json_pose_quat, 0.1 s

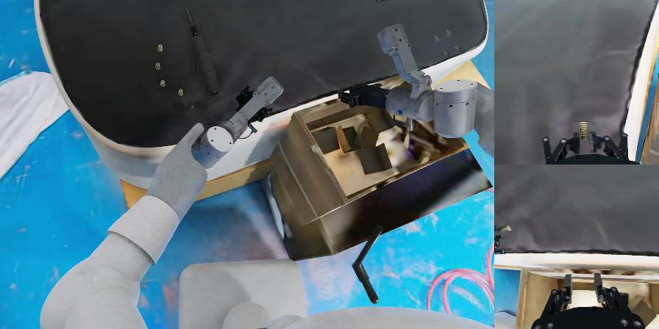R 543 -193 907, 62 24 -75, 40 -92 3, 28. L 587 0 807, 74 -57 -37, -66 -72 -22, 10. Camera 154 193 1486, 33 -19 -92, -8 -98 17
{"right": {"position": [0.543, -0.193, 0.907], "rotation": [0.058, -0.915, -0.196, -0.349], "gripper": 0.028}, "left": {"position": [0.587, 0.000, 0.807], "rotation": [0.118, 0.746, -0.357, 0.549], "gripper": 0.010}}

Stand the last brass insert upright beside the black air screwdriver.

{"right": {"gripper": 0.029}, "left": {"position": [0.592, 0.004, 0.810], "rotation": [0.092, 0.736, -0.425, 0.519], "gripper": 0.000}}
